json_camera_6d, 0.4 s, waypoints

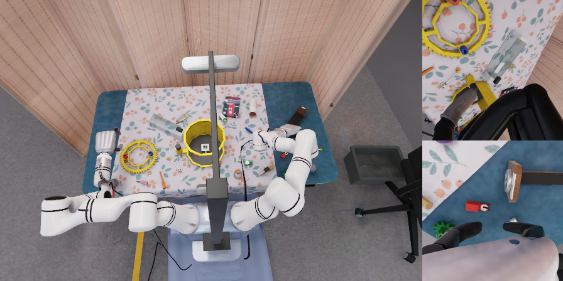R 416 -2 1289, 14 55 83, 62 -70 36, 29, tips -8 97 121, -22 120 148, -26 82 95, -39 82 75, -57 86 66. L -432 -3 1131, 44 -7 90, -14 -99 -1, 43, tips 17 90 121, 37 133 141, 39 81 90, 54 82 79, 65 87 60. Camera 1245, -2 -48 -88
{"right": {"position": [0.416, -0.002, 1.289], "rotation": [-0.776, -0.458, 0.433, 0.615, -0.701, 0.360], "gripper": 0.029, "thumb": [-0.008, 0.097, 0.121], "index": [-0.022, 0.120, 0.148], "middle": [-0.026, 0.082, 0.095], "ring": [-0.039, 0.082, 0.075], "little": [-0.057, 0.086, 0.066]}, "left": {"position": [-0.432, -0.003, 1.131], "rotation": [-0.888, 0.117, 0.445, -0.138, -0.990, -0.015], "gripper": 0.043, "thumb": [0.017, 0.090, 0.121], "index": [0.037, 0.133, 0.141], "middle": [0.039, 0.081, 0.090], "ring": [0.054, 0.082, 0.079], "little": [0.065, 0.087, 0.060]}}

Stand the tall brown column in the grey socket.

{"right": {"position": [0.416, -0.003, 1.293], "rotation": [-0.749, -0.470, 0.467, 0.646, -0.676, 0.356], "gripper": 0.026, "thumb": [-0.008, 0.096, 0.121], "index": [-0.022, 0.121, 0.148], "middle": [-0.026, 0.082, 0.095], "ring": [-0.039, 0.082, 0.075], "little": [-0.057, 0.086, 0.066]}, "left": {"position": [-0.445, 0.000, 1.128], "rotation": [-0.898, 0.143, 0.416, -0.175, -0.984, -0.041], "gripper": 0.050, "thumb": [0.017, 0.090, 0.120], "index": [0.037, 0.132, 0.141], "middle": [0.039, 0.081, 0.090], "ring": [0.054, 0.082, 0.079], "little": [0.065, 0.087, 0.060]}}
